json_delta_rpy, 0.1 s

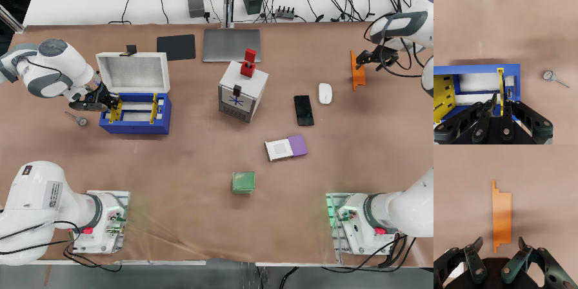R 636 -657 65, -1 0 -100, -13 -99 0, 85. L 435 502 114, 1 0 -100, 3 100 0, 18. Camera -16 32 933, 31 2 -95, 0 -100 -2

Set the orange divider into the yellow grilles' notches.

{"right": {"position": {"x": -0.4, "y": -0.1, "z": -8.4}}, "left": {"position": {"x": -0.5, "y": -1.0, "z": -0.2}, "rotation": {"roll": -0.2, "pitch": 0.0, "yaw": 0.0}, "grip": 0.22}}
